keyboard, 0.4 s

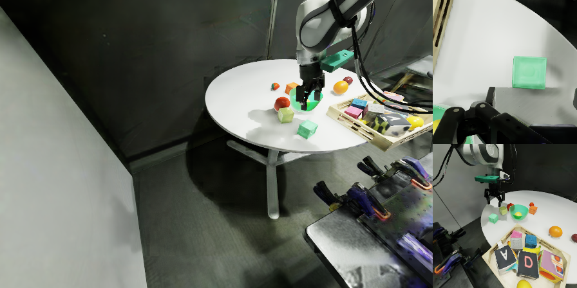R 345 412 595, 21 96 -21, -79 4 -61, 88. Camera 549, -6 71 70, 100 8 0

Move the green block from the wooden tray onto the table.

-
